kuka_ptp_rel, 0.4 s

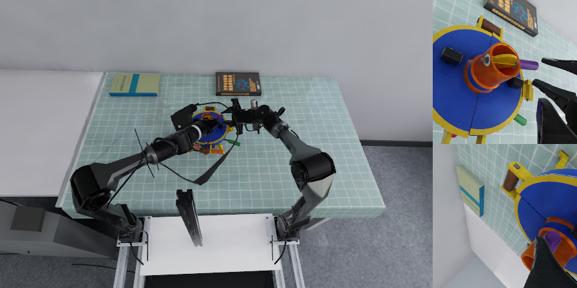R joints 19 97 -71 50 32 51, 400 -62 214, 45 63 -64, -71 -17 -68, 31. L joints -57 85 -70 44 35 -99, 323 6 272, 73 -37 -58, 4 -82 57, 18. Camera -194 -8 968, 52 -2 -85, -1 -100 2

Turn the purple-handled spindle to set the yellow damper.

R: PTP_REL {A1 0.78, A2 1.43, A3 -0.56, A4 0.63, A5 -1.12, A6 -0.41}
R: GRIP(31.7)
L: GRIP(16.7)
